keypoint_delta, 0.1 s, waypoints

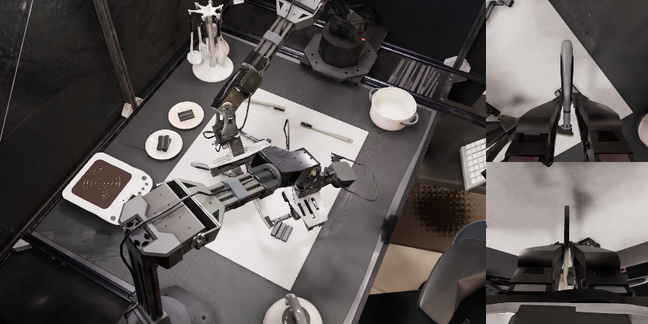R 23 935 542, 28 80 -53, 92 -8 38, 4. L 120 905 479, 1 100 7, 36 6 -93, 9. Camera 989, 0 83 56, 100 0 0

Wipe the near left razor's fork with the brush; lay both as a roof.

R508497488504500501496500498 L500500501495499507502501490
